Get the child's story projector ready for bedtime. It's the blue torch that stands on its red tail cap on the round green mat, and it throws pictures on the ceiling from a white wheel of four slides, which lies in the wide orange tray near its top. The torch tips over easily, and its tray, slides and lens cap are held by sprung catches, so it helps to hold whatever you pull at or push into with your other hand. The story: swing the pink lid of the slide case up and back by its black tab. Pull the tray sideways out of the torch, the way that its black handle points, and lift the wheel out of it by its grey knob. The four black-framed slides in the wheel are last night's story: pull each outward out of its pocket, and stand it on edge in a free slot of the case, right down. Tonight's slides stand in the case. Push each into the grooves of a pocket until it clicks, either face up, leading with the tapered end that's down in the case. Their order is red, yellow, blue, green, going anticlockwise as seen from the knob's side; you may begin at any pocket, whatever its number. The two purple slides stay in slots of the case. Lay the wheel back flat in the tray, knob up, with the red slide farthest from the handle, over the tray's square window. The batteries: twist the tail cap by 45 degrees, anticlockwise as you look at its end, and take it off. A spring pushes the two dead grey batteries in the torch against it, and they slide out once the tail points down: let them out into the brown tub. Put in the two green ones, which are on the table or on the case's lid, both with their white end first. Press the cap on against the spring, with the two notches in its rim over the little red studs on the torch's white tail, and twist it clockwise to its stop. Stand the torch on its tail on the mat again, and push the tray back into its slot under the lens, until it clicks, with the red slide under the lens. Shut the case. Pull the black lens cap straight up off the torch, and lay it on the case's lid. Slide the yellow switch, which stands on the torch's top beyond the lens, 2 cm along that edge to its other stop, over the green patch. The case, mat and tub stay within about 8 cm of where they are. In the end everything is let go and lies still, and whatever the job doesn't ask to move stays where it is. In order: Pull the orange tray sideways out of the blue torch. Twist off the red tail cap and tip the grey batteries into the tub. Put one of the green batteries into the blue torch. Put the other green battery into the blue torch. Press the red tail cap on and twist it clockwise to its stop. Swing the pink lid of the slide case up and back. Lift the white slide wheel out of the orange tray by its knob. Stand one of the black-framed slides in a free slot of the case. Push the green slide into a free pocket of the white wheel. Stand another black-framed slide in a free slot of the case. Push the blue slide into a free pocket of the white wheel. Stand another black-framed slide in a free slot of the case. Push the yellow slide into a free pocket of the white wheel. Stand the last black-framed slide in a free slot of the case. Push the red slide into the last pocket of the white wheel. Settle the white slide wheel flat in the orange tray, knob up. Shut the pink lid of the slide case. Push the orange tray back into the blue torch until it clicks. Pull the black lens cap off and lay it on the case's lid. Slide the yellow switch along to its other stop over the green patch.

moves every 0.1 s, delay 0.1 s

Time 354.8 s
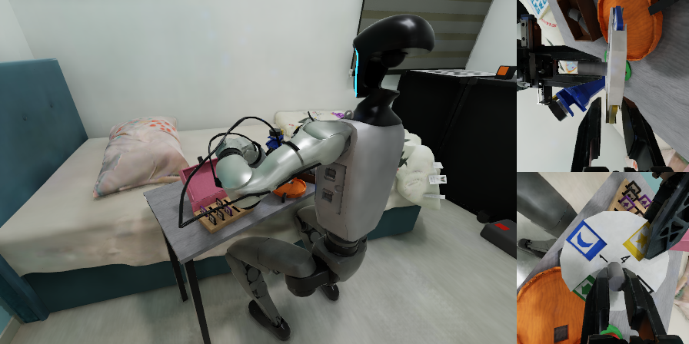C529 R517589415438561450422446531015e589573442 L509585414545558568439575476020e491557341

R502505506500503498490 L496496498
R502504505500503498490 L493493496
R502504506501502498490 L491491494
R502504506501502497490 L491491494
R502505506501502497490 L492492495
